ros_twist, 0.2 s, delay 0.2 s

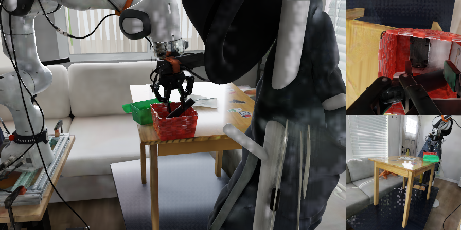R 560 -261 100, 13 2 -99, -95 -28 -13, 44. Camera 484 -1229 472, 6 92 -38, 100 -7 0

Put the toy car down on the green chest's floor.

twist: {linear: {x: 0.011, y: -0.001, z: -0.080}, angular: {x: -0.01, y: 0.00, z: 0.00}}
gripper: {position: 0.043}
